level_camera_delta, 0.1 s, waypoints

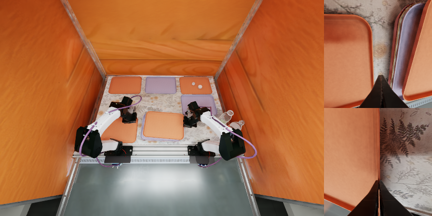R 186 874 351, -35 94 0, 93 35 -9, 2. L -193 850 373, 28 96 5, 96 -28 2, 0. Camera 944, 1 86 50, 100 -2 0

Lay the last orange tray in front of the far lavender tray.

R562479533503494503498 L560519476500501500500
